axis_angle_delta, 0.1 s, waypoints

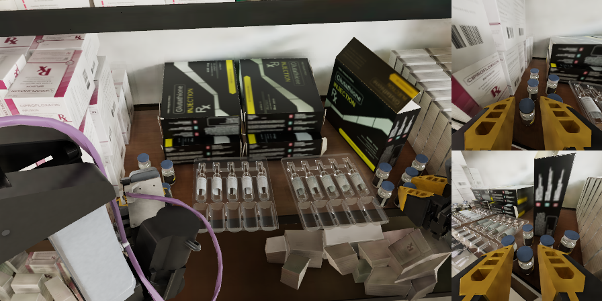R 312 -352 51, 85 49 -16, 49 -87 -3, 31. L 327 116 55, 96 25 -15, 25 -97 -2, 32. Camera -86 6 569, 70 -6 -71, -8 -100 0

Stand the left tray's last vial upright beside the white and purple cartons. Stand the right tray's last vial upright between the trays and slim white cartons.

right position: -0.1 -0.6 0.6; rotation: -0.73 -0.68 -0.02 1.4; gripper: 3.0
left position: -0.7 -0.4 0.3; rotation: -0.53 0.60 -0.60 0.2; gripper: 3.3
